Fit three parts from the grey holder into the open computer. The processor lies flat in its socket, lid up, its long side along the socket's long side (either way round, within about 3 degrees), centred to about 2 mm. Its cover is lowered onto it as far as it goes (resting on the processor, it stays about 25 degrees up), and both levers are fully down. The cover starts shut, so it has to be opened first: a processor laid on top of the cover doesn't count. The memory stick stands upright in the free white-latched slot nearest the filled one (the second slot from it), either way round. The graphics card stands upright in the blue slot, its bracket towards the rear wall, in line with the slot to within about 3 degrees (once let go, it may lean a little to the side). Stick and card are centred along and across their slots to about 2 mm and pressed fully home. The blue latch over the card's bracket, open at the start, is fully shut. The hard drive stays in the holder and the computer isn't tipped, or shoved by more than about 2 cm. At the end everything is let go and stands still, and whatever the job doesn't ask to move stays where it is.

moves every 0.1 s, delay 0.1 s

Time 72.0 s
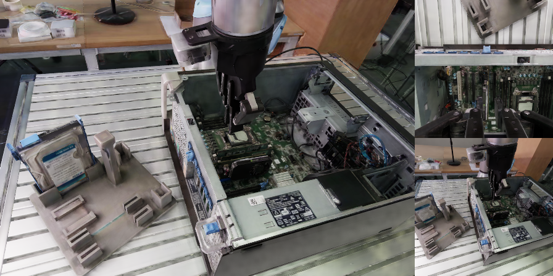C546 R517576335515599506468499595015

R434508479507500475488
R446518483506500480489
R466531489504500487500
R482541494502500492500
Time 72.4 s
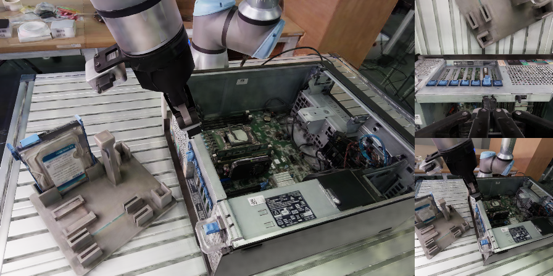C546 R502578329535593513467499594001

R492539497501500496500
R498534499
R500525500
R500517500
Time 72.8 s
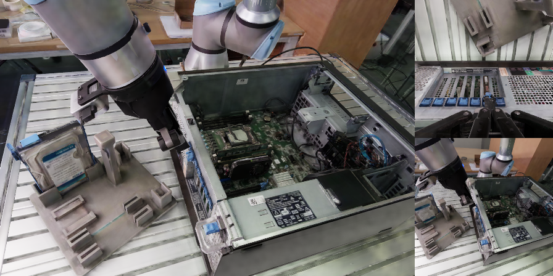C546 R499586328539591515467499594000

R500510500
R500506499
R500504499
R500503499
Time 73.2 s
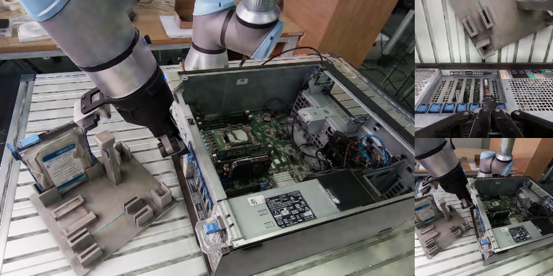C546 R499589328539591515467499594000

R500502499
hold
hold
hold
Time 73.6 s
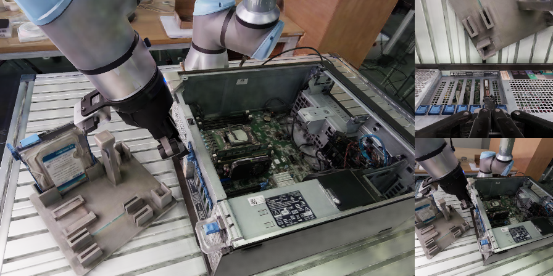C546 R499590328540591515467499594000

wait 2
R500502500
R500504501
R500506501
R500508501
R500507501
R500507501
R500507501
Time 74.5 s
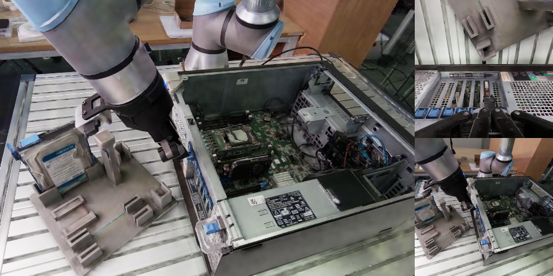C546 R499591328540591515467499594000

R501507501
R501506501
R501505501
R501504501
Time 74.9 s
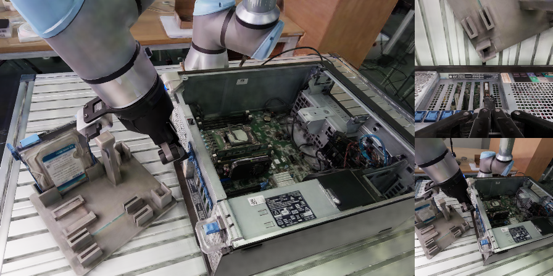C546 R499593328540591515467499594000

R501504501
R502504501
R502504501
R503504501
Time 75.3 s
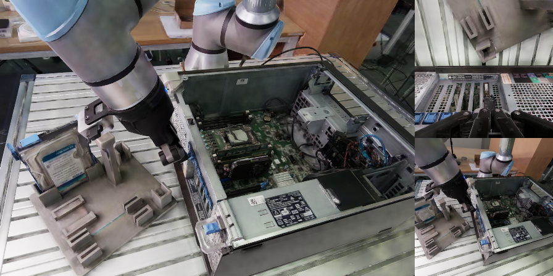C546 R499594328540591515467499594000

R503503501
R503503501
R503502501
R503501501
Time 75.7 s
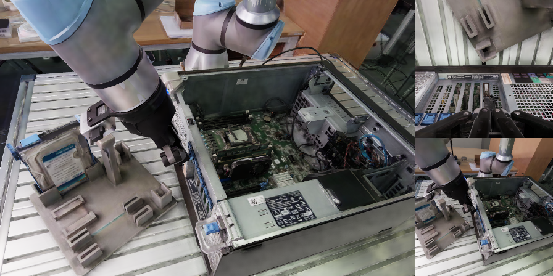C546 R500594329540591515467499594000

R503501501
R503500501
R503500501
R503500501
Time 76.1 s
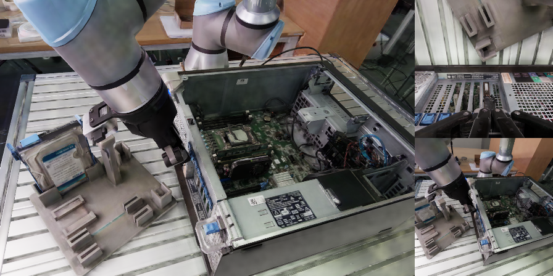C546 R500595329540591515467499594000

R503499501
R503499501
R502499501
hold
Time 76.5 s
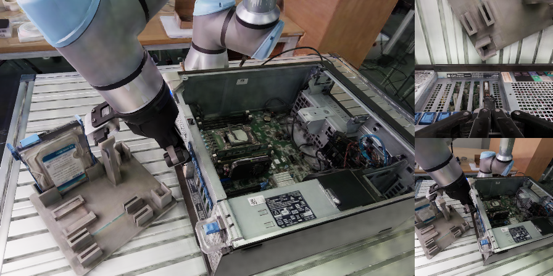C546 R501595329540591515467499594000

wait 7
R495498498
R491496497
R487484496500500500514
R484472495500500500508
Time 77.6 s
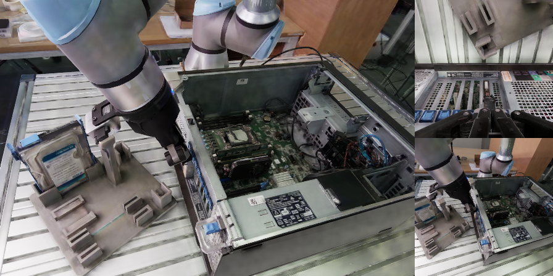C546 R501594329540591515467499594000

R484462495500500500519
R486455496500500500518
R489456497500500500520
R492460498500500500524
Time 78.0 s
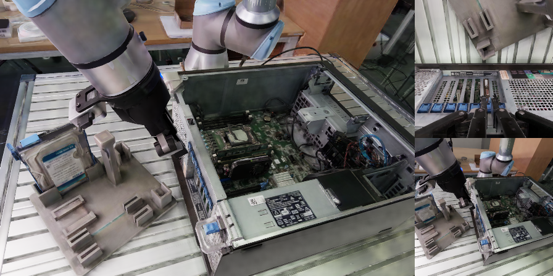C546 R497586328540591515467499594014

R494465498500500500528
R495468499500500500527
R496471499500501500528
R496473499500501500526
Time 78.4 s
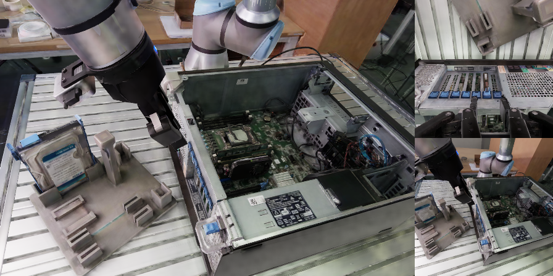C546 R496577327540590515467499594039

R497479499500500500514
R497484499500500500513
R498489499
R498493500
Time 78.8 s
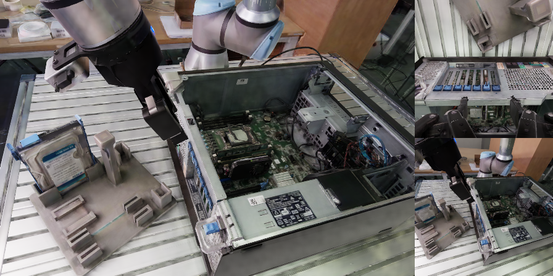C546 R496572327540590515467499594059

R498496500
R498498500
R498499500
R498499500
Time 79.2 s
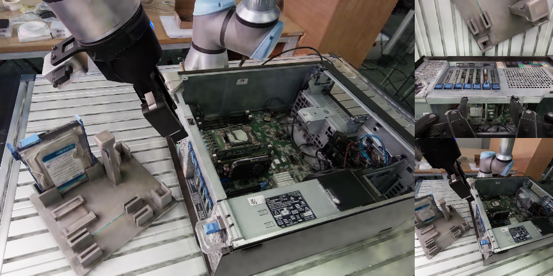C546 R496571327540590515467499594059

hold
hold
hold
hold
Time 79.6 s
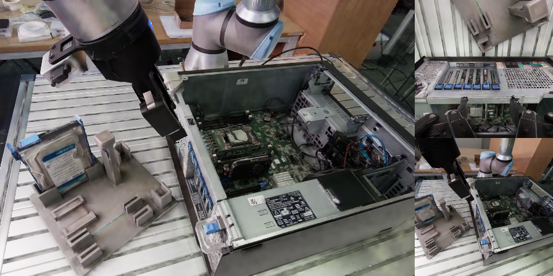C546 R495571327540590515467499594059

hold
hold
hold
hold
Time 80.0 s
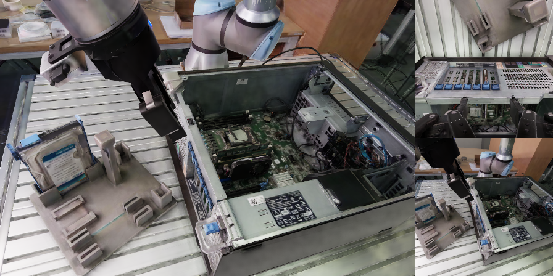C546 R495571327540590515467499594059

hold
hold
hold
hold
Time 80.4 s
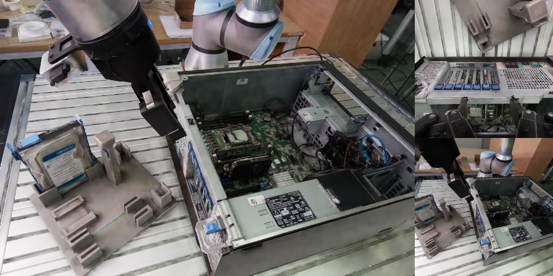C546 R495571327540590515467499594059

done
